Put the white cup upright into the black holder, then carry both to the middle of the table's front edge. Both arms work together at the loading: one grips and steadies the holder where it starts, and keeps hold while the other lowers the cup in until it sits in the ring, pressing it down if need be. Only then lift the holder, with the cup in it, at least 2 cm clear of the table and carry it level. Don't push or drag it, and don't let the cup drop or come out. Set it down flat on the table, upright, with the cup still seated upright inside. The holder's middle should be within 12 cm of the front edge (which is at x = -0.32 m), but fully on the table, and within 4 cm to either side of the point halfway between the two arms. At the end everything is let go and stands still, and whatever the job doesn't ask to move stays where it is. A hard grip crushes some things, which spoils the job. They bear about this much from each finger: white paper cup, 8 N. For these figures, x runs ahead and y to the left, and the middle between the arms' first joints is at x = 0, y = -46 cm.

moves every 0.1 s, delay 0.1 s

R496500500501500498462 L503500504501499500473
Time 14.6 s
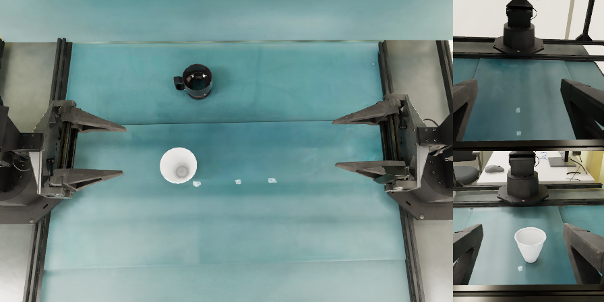C576 R544627285400503501501501600068 L461629283600505500500496400067

R492499500502500496462 L505500508502497500473
R473498499505499489475 L516502524507493502484
R457495498507498483494 L526502539511489504500
R443500497509497477500 L532506554513488506500
R437504495511496474500 L534509558512490506500
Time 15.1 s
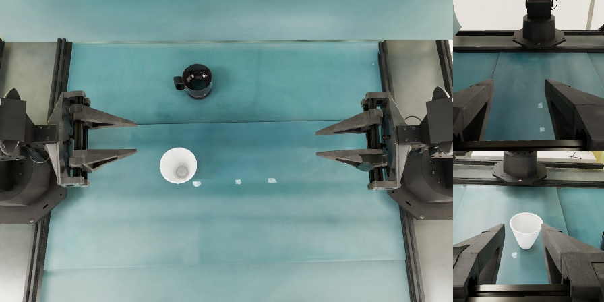C576 R535630285402520501500495600030 L466633292599510509509504400040

R435511494512494473500 L530518561510493509500
R436516494512493474500 L525523559508495510500
R439523494511492474500 L517530557504497511500
R441528493510492474500 L511535555501499511500
R445533492509492475500 L502538552497500511500
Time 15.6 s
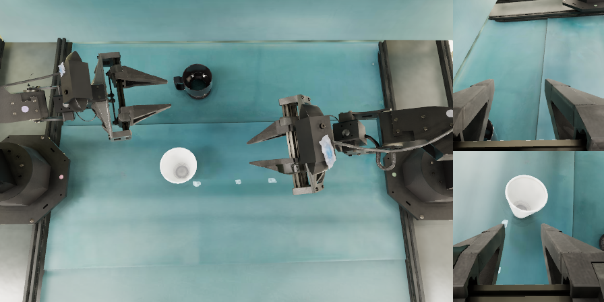C576 R508641284421561500484479597030 L476646317594526520516516403040

R449536492509491475500 L496541550495501511500
R456540492508490476500 L489542545492501510500
R461541492507490477500 L484543541491501510500
R470534492506492482500 L483535532491501508500
R477526493504493486500 L484528526492501506500
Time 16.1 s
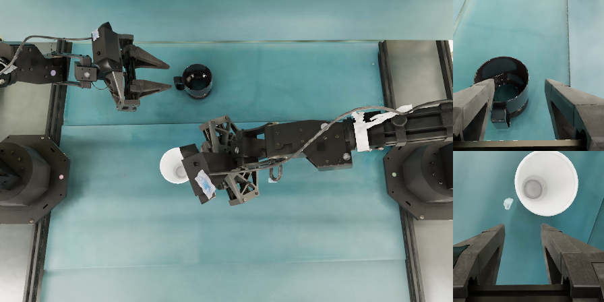C576 R489665281453588501462479590030 L472668336588546514513506401040

R484510494503495492500 L490515516495501503500
R490499496501497497500 L494505511
R493489496 L499497508
R494484497500499503500 L501494507
R494481496500499504500 L501492506
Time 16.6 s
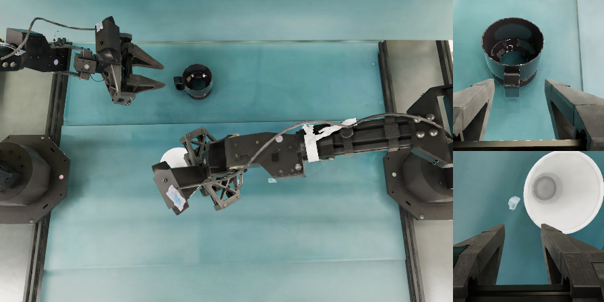C576 R486675280466594502454482587030 L467676340585552509512498401040

R495482497500499504500 L501492506
R495482497500499504500 L501492506
R495482497500499504500 L501491506
R496483497500499504500 L501492505
R498486499500500503500 L501494504
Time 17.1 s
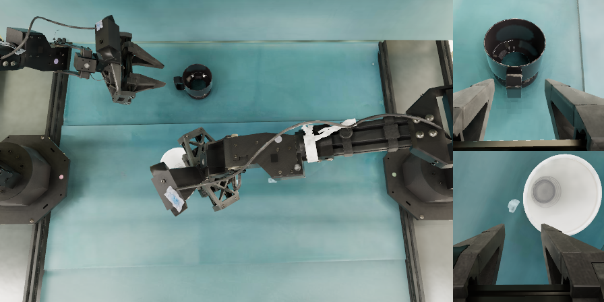C576 R485674280465594501454481587030 L467676341585551510512499401040

R498488500 L501496502
R499493501 L501497501
R500496500 L500499500
hold
hold
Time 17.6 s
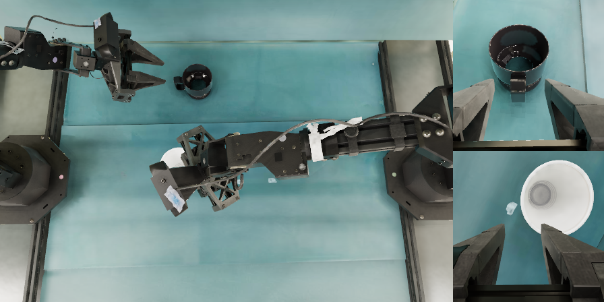C576 R484670280463593501454480587030 L468674341586550511513500401040

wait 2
R497505499 L503506501
R494511499 L506512501499501500500
R487521498 L512524501498502501500
R483533497 L516533501498503501500
R485535497 L517533499
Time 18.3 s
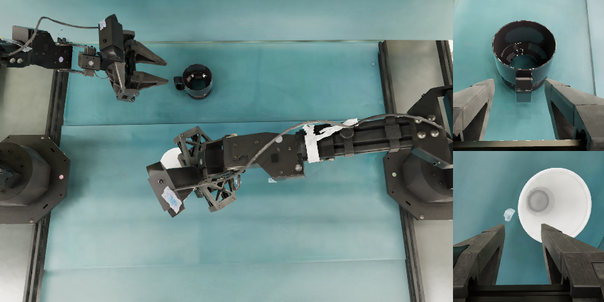C576 R482672279462592501454480587030 L469679343586550511512500401040

R489531499 L515528497
R493522500 L510518497
R496517500 L506511496
R498511500 L504506496
R499510500 L503504495
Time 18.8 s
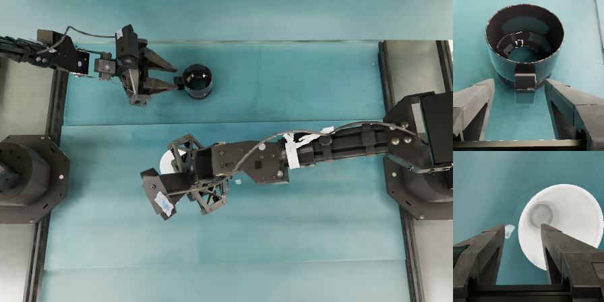C576 R478680279462592501454480586030 L473687344586551509511499401040

R499509500 L502503495
R499509500 L502503495
R500509500 L502503495
R500506501 L502502496
R500504500500500499475 L501501497500501500460
